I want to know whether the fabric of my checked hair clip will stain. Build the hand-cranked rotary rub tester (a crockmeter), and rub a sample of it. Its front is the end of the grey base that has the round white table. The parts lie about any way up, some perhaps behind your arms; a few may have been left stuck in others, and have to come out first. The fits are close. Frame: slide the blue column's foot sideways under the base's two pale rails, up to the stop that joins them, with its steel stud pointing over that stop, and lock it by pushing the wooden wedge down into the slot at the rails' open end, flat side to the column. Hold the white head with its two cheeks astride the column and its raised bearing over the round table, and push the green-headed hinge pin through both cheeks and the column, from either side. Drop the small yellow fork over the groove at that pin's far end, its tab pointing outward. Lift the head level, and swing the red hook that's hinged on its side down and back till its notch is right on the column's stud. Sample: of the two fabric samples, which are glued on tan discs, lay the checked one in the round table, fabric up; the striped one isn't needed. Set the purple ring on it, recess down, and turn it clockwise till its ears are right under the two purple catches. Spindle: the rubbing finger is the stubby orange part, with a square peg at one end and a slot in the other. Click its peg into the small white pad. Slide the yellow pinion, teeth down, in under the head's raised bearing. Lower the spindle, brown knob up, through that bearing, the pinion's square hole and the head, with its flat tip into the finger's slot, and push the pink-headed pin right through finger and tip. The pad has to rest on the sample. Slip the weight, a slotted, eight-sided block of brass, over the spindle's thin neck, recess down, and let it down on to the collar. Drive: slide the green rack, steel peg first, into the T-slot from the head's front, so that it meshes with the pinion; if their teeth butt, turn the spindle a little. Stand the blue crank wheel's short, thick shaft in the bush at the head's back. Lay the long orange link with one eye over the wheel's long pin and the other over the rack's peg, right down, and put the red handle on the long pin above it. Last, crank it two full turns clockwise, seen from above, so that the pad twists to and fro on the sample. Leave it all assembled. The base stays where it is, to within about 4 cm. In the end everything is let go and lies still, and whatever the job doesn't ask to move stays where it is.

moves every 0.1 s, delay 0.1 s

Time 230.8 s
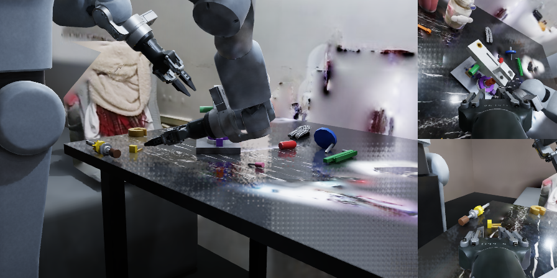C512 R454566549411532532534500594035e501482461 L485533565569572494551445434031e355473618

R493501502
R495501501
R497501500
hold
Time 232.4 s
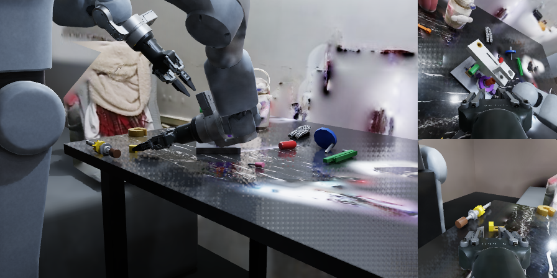C512 R445569552410531531533501595035e498486463 L485533565569572493551445434031e355473618

R495500502
R494501503
R494501502e495508498
R497501501500500500465e496507497
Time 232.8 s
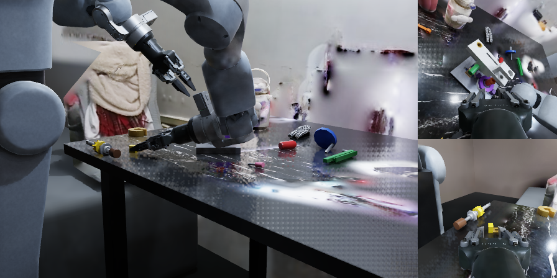C512 R444570553410532531533501595035e498487463 L485533565569572493551445434031e355473618

R499498501501500501465
R501499500500500500476
R501499501500501500489
R501499501500500500489
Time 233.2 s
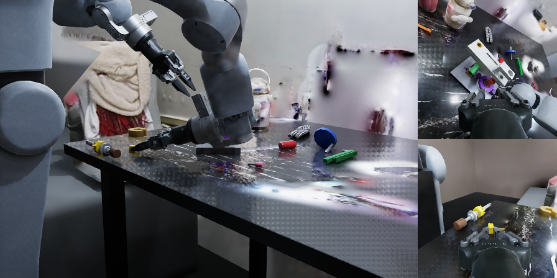C512 R443570553410531531533501595012e497489462 L485533565569572493551445434031e355473618

R501499500500500500489
hold
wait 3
R503484500
R506469499500501501490
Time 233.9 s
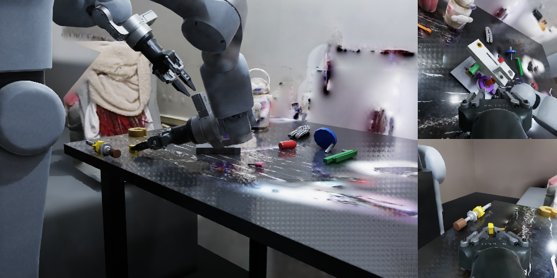C512 R443568552410531530533502595012e498487460 L485533565569572493551445434031e355473618

R521462493497505503490
R533464485494508505490
R542467481491511505490
R544468484490512506490
